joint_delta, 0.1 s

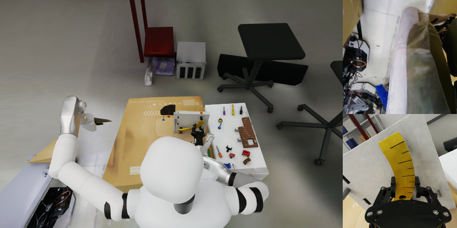R joints 21 32 -70 -89 -1 31 -58, 512 -144 114, 100 -4 6, -1 -89 -46, 30. L joints -83 58 88 -52 3 8 -84, 485 525 150, 2 8 -100, 20 -98 -7, 70. Camera -160 33 1250, 56 -1 -83, -4 -100 -1

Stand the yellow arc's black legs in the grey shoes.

R498492497520497489496470
